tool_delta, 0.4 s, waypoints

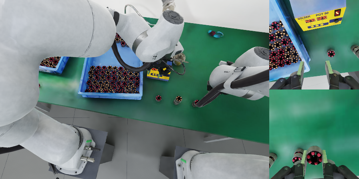R 425 735 303, -2 100 -1, 96 2 -28, 34. L 98 654 379, -6 100 0, 93 5 -36, 50. Camera 831, 0 91 40, 100 0 0

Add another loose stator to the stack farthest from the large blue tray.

R450459487498500491466 L495426497501494514499
